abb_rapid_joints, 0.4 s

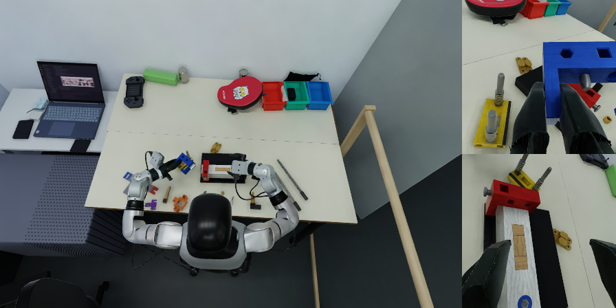R joints -32 -45 19 -18 8 24 55, 323 -44 158, 40 78 -48, 85 -12 51, 65. L joints -11 54 5 -3 -53 34 -47, 327 175 151, 65 -73 -22, -68 -68 27, 10. Camera -155 -40 1126, 48 0 -88, 3 -100 2
T_ROB_R: MoveAbsJ [-31.7,-44.5,19.3,-17.8,7.9,23.9,54.9], vmax, fine, tool0;
T_ROB_R: g_MoveTo 64.8;
T_ROB_L: MoveAbsJ [-10.6,54.1,4.8,-3.3,-53.2,34.4,-47.1], vmax, fine, tool0;
T_ROB_L: g_MoveTo 9.8;

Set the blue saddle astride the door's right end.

T_ROB_R: MoveAbsJ [-35.9,-46.4,22.2,-16.9,2.8,15.1,57.1], vmax, fine, tool0;
T_ROB_R: g_MoveTo 63.7;
T_ROB_L: MoveAbsJ [-17.8,46.8,-2.1,-3.5,-54.0,33.0,-50.6], vmax, fine, tool0;
T_ROB_L: g_MoveTo 0.0;
